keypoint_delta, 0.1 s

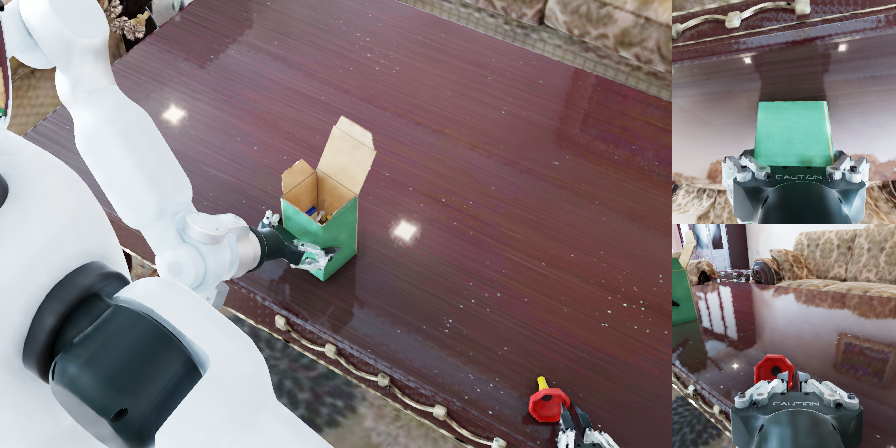R 330 1034 494, -2 35 94, 100 0 2, 13. L -30 1010 791, 56 58 59, -73 0 69, 89. Camera 1064, 0 78 63, 100 0 0

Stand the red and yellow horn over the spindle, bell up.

R500501500509501500494501500 L500500500530500472470500528
